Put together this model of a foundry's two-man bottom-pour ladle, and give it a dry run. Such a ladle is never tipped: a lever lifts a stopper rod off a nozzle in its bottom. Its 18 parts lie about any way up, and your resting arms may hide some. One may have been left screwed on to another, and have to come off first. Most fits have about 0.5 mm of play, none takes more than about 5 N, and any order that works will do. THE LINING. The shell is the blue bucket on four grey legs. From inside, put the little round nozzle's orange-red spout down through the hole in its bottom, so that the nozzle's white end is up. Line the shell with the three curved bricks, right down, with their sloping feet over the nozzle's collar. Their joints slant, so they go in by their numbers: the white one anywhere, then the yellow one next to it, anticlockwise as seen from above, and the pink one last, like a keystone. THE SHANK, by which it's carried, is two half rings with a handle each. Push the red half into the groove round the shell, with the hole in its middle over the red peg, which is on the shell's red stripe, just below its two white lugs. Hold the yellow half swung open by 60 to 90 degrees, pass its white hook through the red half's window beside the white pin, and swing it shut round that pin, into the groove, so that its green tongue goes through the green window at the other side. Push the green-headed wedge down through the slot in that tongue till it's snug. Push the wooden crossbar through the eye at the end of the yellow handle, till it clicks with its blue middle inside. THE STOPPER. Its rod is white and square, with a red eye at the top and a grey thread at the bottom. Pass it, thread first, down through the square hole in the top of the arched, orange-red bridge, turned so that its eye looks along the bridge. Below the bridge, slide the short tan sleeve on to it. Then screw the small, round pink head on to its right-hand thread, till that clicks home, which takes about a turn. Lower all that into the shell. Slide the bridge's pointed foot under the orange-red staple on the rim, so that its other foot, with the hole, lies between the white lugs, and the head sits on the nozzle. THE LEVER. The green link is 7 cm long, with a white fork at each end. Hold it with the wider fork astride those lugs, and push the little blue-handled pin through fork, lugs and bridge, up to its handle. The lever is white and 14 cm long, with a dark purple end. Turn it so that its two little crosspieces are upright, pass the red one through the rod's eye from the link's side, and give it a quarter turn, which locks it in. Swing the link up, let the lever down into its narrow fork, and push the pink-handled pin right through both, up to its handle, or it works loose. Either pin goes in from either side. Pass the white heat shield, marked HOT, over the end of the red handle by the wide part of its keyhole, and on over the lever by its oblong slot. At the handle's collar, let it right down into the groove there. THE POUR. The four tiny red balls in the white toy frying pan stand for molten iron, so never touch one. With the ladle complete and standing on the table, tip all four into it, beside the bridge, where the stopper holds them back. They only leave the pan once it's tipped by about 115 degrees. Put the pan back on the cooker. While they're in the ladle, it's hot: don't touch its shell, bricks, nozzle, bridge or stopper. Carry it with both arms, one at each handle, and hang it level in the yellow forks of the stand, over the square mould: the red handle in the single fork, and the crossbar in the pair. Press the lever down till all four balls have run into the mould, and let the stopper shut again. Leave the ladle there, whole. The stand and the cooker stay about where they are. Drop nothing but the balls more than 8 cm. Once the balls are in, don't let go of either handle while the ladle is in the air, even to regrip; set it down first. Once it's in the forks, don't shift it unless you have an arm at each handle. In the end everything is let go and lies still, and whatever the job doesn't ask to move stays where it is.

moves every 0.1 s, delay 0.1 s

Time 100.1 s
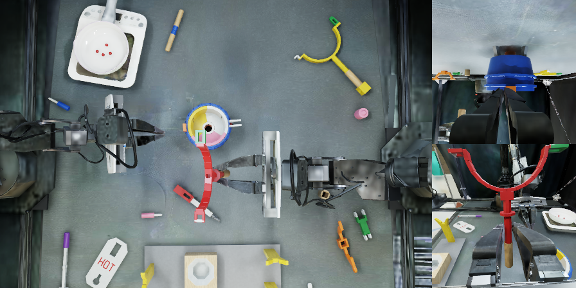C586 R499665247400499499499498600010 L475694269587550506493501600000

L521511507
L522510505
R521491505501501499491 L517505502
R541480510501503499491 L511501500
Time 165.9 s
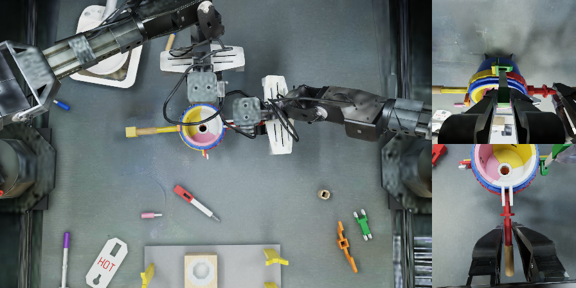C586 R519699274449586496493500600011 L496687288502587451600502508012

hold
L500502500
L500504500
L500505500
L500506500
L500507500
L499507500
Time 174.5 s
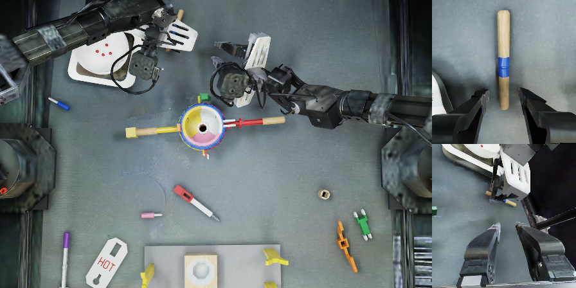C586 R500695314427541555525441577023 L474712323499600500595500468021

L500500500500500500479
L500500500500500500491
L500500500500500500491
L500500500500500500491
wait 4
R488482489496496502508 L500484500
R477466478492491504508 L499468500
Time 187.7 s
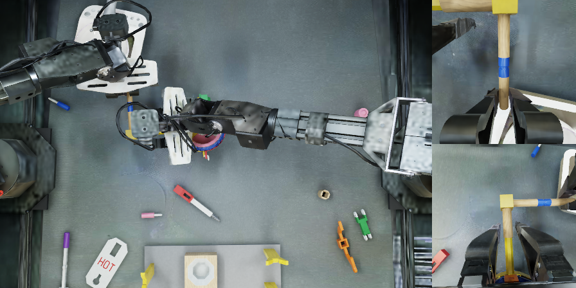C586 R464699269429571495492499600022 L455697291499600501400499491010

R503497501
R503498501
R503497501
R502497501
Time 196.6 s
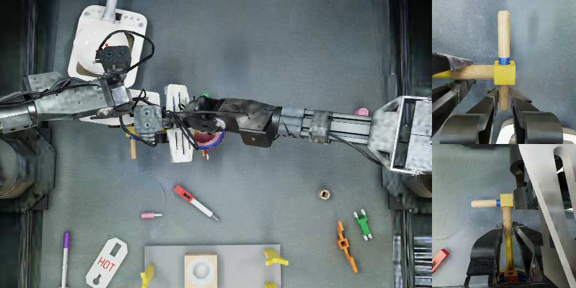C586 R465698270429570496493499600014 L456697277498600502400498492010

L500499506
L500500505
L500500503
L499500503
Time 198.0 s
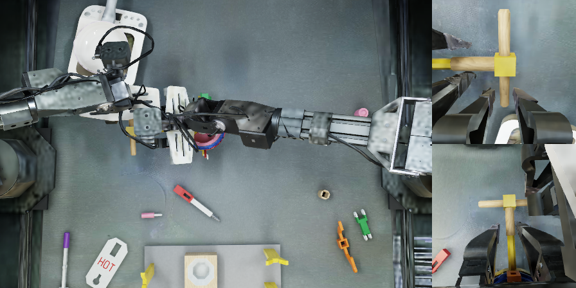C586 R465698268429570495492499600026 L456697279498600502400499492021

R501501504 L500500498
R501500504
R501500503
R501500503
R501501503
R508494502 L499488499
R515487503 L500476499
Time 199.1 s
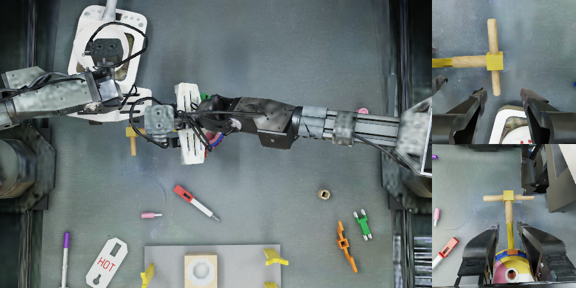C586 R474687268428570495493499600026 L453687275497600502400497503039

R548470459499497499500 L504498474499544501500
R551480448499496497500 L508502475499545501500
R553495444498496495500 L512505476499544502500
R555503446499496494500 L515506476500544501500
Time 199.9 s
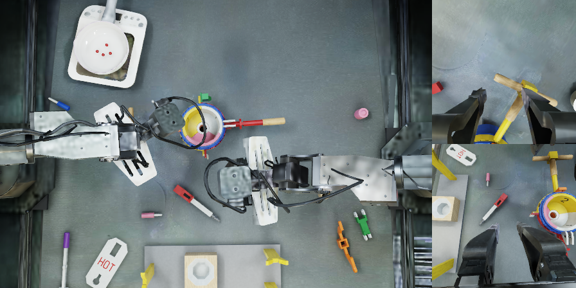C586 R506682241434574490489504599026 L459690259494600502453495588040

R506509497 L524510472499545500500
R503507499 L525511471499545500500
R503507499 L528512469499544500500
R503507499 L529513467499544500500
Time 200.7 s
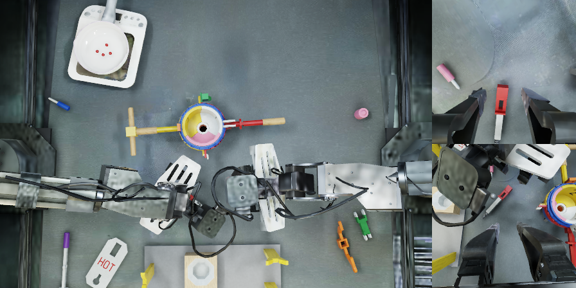C586 R508684239436576490488503599026 L480701239494600504557500582040

R500502499 L507498495499503498500
L505496498
L504497499
L504497499
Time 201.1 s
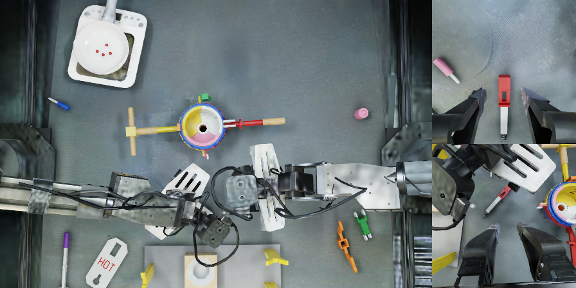C586 R508685239436576490488503599026 L481701238495600504559500581040

L502497499
L502498499
L501498500
L501498500
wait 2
L500508500
L499516501
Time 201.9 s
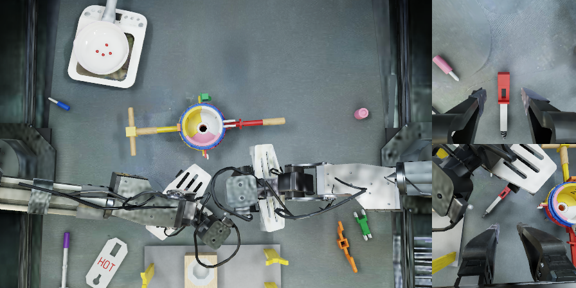C586 R508685239436576490488503599026 L482701237496600504560500580040

L498522501
L494527502
L494524503
L494520503
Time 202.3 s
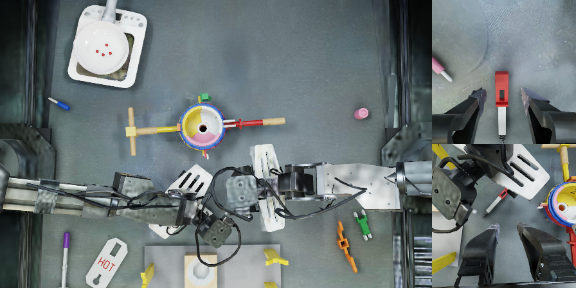C586 R508685239436576490488503599026 L483706237498600503560499580040

L494517503
L494516503
L493513503
L493510504
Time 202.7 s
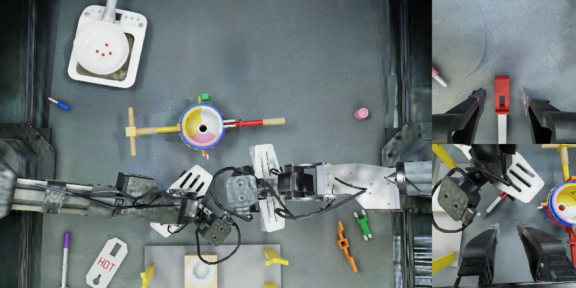C586 R508685239436576490488503599026 L483710237498600503560499580040

L494507504
L494507504
L494507504
L494506504
L494505502
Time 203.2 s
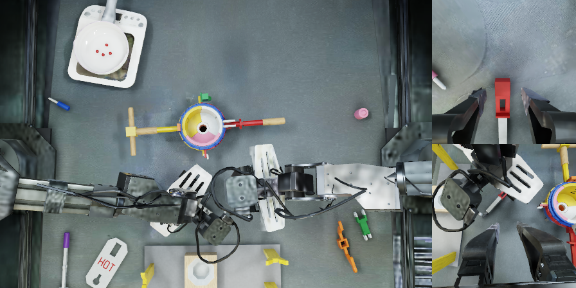C586 R508685239436576490488503599026 L482711237497600503560500580040

L497503502
L498502501
hold
hold
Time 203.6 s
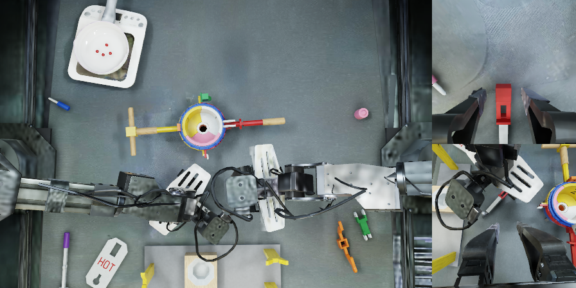C586 R508685239436576490488503599026 L481711238496600503560500580040

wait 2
L500500500500500500467
L500500500500500500467
L500500500500500500479
L500500500500500500491
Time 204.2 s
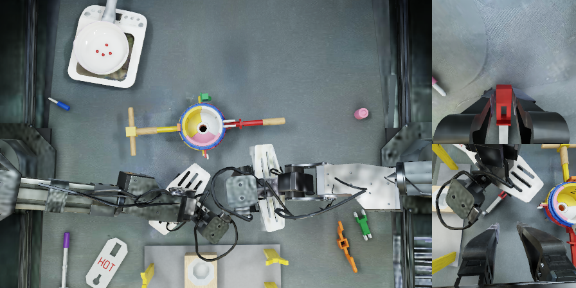C586 R508685239436576490488503599026 L481711238496600503560500580017

L500500500500500500491
L500500500500500500491
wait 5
R517486483502492499517 L500490500
R534472467504484497517 L500480499
R549470453508476495510 L501471499
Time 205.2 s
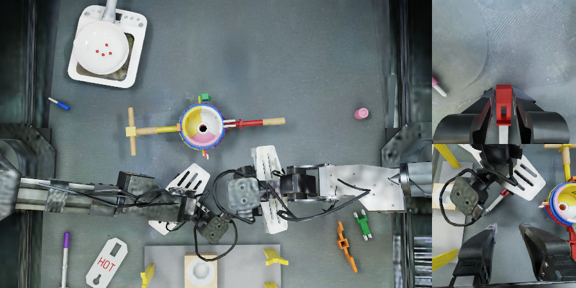C586 R513681235438577487481502598042 L480710238493600504560501580016

R558478450510472492500 L505465499
R564490454514469488500 L507473498500500497490
R567498458517468486500 L506483498500501497490
R569504465520466485500 L506490498500501497490
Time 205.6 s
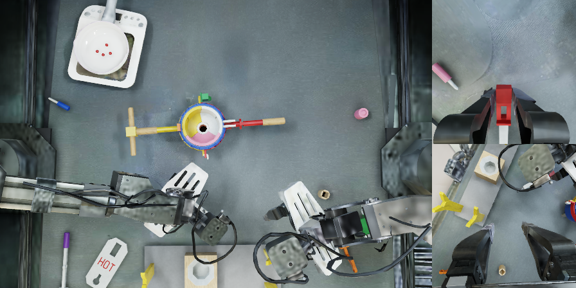C586 R534675218454586479447492584043 L480704238493600504560501580016

R568507470523465484500 L506491497499500497490
R563508479526465485500 L506492497499500497490
R558508485527465485500 L506492497499500497490
R550510490529466486500 L505495498
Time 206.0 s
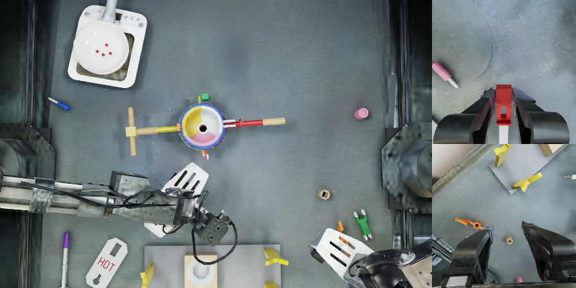C586 R554677209475596489418485555043 L480703238494600504560500580016

R544511493530467487500 L503496498
R537513492532468488500 L502498499
R532515492533469489500
R524526486535470490500
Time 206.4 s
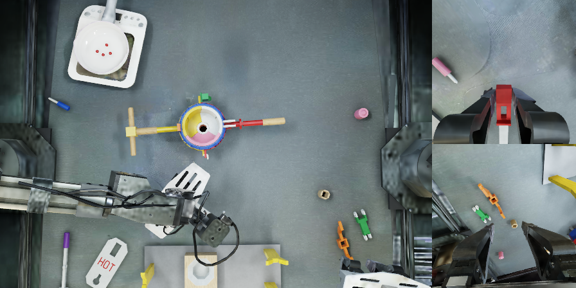C586 R571682205490597522401488506043 L481702238496600504559500580016

R519537482536470491500
R510527487524481494500
R504511495511491498500
R498501502503498500500
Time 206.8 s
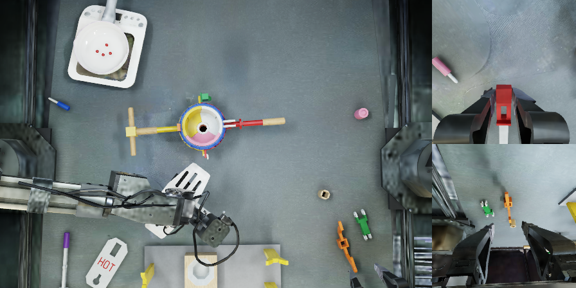C586 R577692200488588547402498479043 L481702238496600504559500580016

R497499503
R498499503
R499499503
R498499502
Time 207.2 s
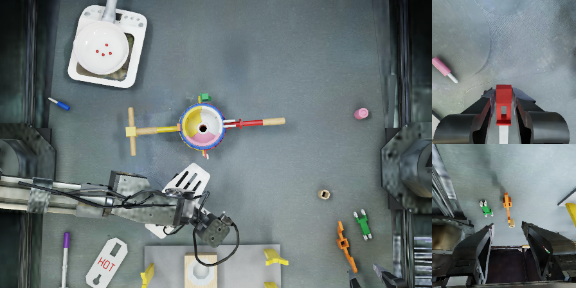C586 R576692200487587547403498477043 L481702238496600504560500580016

R499499502
hold
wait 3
R498513505501498500500
R496527509501494500500
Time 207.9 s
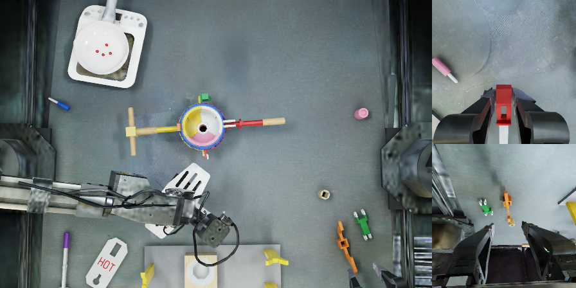C586 R576692200487587548403498477043 L481702238496600504560500580016

R496535513501494499500
R496535516501495499500
R497530516501497500500
R498526515
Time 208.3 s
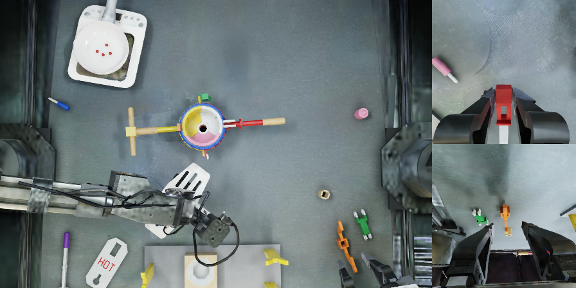C586 R573703204484587547404498471043 L481702238496600504560500580016

R499521513
R500517512
R500514511
R501512510
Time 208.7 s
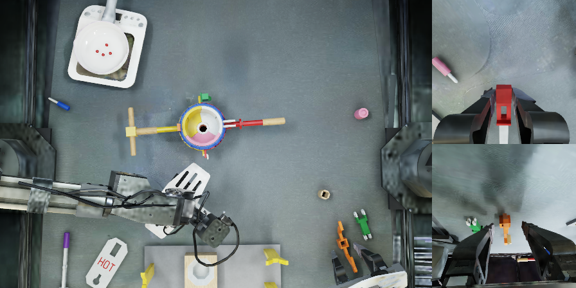C586 R572709207483587547405498469043 L481702238496600504560500580016

R501508507
R502505506
R503503505
R503502504
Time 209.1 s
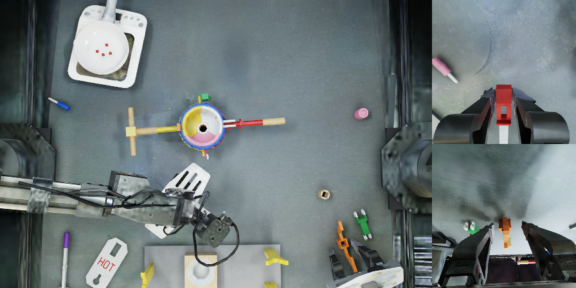C586 R572711208483587547405498469043 L481702238496600504560500580016

R503502504
R503502504
R502502503
R502501502
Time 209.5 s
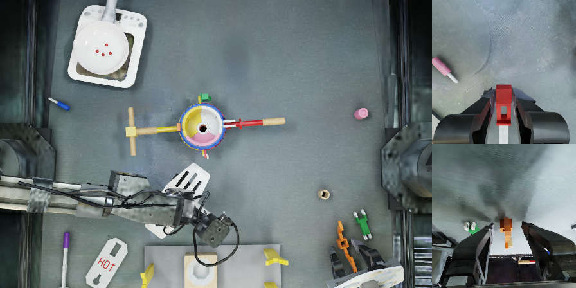C586 R572711208483586548405498470043 L481702238496600504560500580016

hold
hold
hold
hold
R500500500500500500466
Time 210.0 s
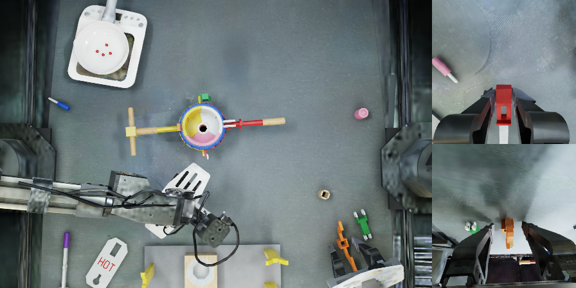C586 R573711209484586548405498470043 L481702238496600504560500580016

R500500500500500500466
R500500500500500500478
R500500500500500500491
R500500500500500500491
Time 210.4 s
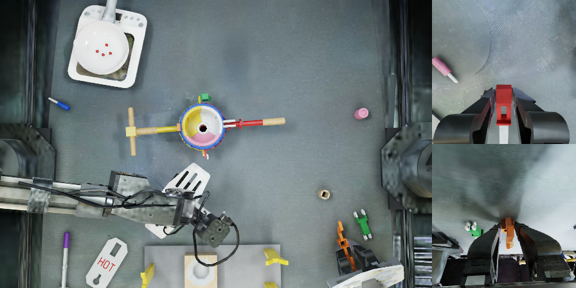C586 R573711209484586548405498470018 L481702238496600504560500580017

R500500500500500500491
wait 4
R500484500 L514494514506498485490
R500468500 L529487528511494470490
R486453498499494502490 L537484527508495459490
R471446494498488504490 L539485520504498457490
R453446494499481508490 L533486497493501458490
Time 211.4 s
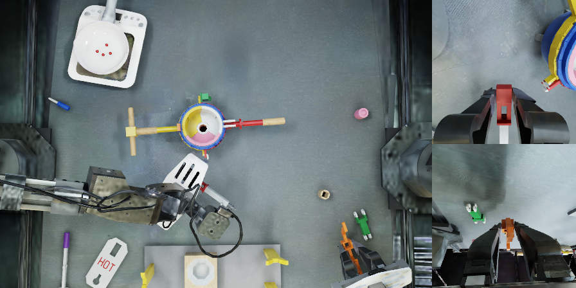C586 R570699209480586547407498464018 L493696246538592514547468582017

R440448496500477511490 L525488480484504461490
R433448498503476513490 L512490465473503468490
R431448500505476514490 L501493457466502475490
R432446502508476515490 L489496451462506482490
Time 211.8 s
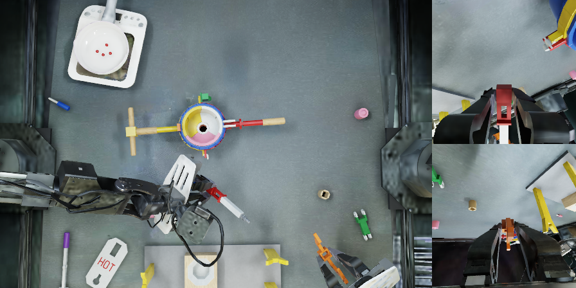C586 R549682208457580541422490438018 L500691235573568490537474589016

R433443504510477516490 L481499448461509486490
R435441507514478516490 L484502465476508492490
R436440509516478517490 L489506485490504498490
R440447512517481516490 L494509498497500502490
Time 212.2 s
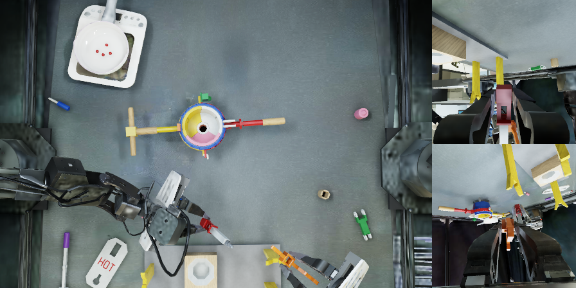C586 R528665210433565537445491417018 L497689222580549465542497591016

R443454513517483515490 L495510500498500502490
R456479511511490510490 L496510500
R468502508506495506490 L496511501
R482507503503498503490 L497508502
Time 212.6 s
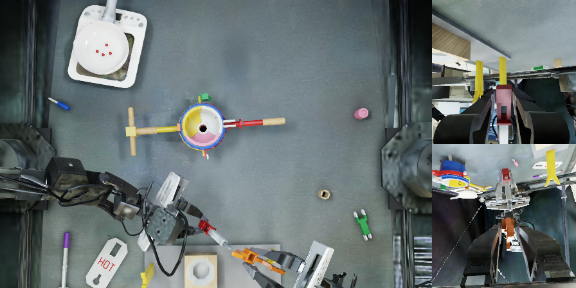C586 R512658214421550535458497409018 L496690221579549464542499591016

R491503501 L498504503
R496499500 L500501502
R498498500
R498498500
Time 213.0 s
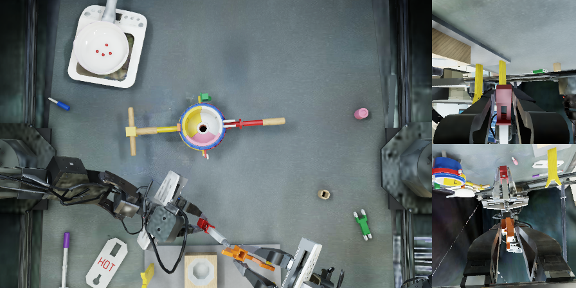C586 R510659214421549535459498409018 L496691222579550464542500591016

R498498500
R498498500
R499498501
hold
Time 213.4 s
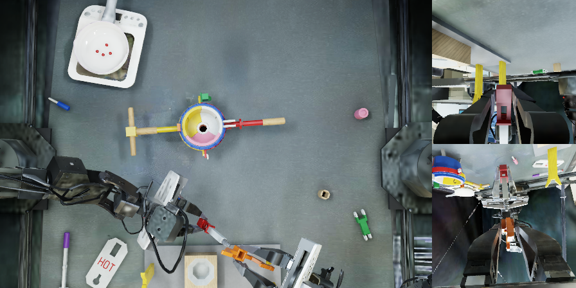C586 R510659214420549535459498409018 L496691222579550464542500591016

R497504501501500501490
R496509502502501502490
R496512503
R496511503
